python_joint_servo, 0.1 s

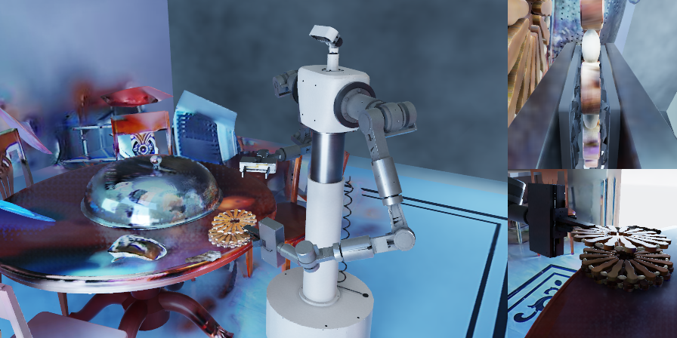R joints 78 -74 -97 -102 106 52 -94, 290 -116 159, 47 88 0, 88 -47 1, 93. L joints -84 -63 120 -92 -133 43 20, 428 185 64, 38 -92 3, 11 8 99, 6. Camera 948 1676 882, -32 -88 -34, -94 34 0
right.servo_j([1.354, -1.295, -1.700, -1.778, 1.846, 0.908, -1.637])
right.gripper.move(0.093)
left.servo_j([-1.471, -1.091, 2.096, -1.600, -2.328, 0.749, 0.350])
left.gripper.move(0.006)

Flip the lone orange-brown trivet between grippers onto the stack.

right.gripper.move(0.094)
left.servo_j([-1.434, -1.070, 2.079, -1.629, -2.333, 0.706, 0.443])
left.gripper.move(0.000)
